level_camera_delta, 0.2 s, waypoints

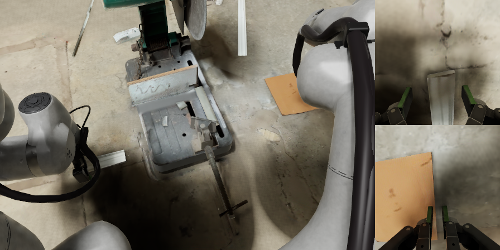R 445 821 653, -9 100 -3, 99 9 11, 19. L -337 830 354, 0 100 -1, -26 1 96, 82. Camera 846, -2 86 52, 100 3 0

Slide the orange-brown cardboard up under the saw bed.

R500500505501499502501 L499498508502500501501
